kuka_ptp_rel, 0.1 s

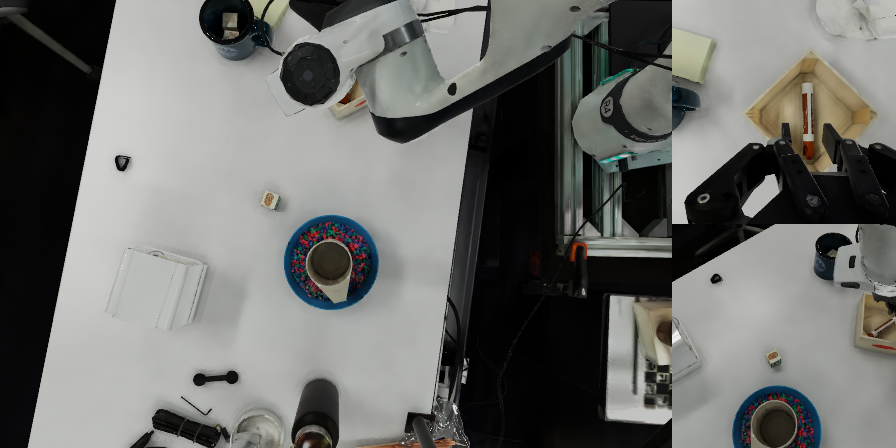R joints 5 16 -4 -127 -33 134 -49, 518 -74 129, -8 -41 -91, -97 24 -2, 37. Camera 511 274 981, 0 -7 -100, -100 -3 0

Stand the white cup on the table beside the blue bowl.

PTP_REL {A1 -0.08, A2 -0.50, A3 0.27, A4 0.17, A5 0.36, A6 -0.69, A7 -0.36}
GRIP(35.8)
